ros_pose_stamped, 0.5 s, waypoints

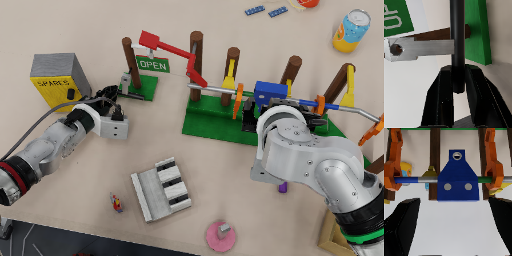R 371 -126 210, 76 3 -65, -5 100 0, 69. L 435 196 50, 92 -23 -32, -29 15 -94, 12. Camera 75 -59 662, 45 10 -89, 22 -97 0
right_pose: {position: {x: 0.3708, y: -0.1257, z: 0.2096}, orientation: {x: -0.021, y: 0.908, z: 0.009, w: 0.418}}
right_gripper: {position: 0.0686}
left_pose: {position: {x: 0.4349, y: 0.1962, z: 0.0497}, orientation: {x: -0.477, y: 0.659, z: -0.443, w: 0.376}}
left_gripper: {position: 0.0117}

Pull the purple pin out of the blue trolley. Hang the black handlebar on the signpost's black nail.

right_pose: {position: {x: 0.3747, y: -0.1194, z: 0.2196}, orientation: {x: -0.019, y: 0.904, z: 0.012, w: 0.426}}
right_gripper: {position: 0.0703}
left_pose: {position: {x: 0.4349, y: 0.1962, z: 0.0497}, orientation: {x: -0.476, y: 0.659, z: -0.443, w: 0.377}}
left_gripper: {position: 0.0000}
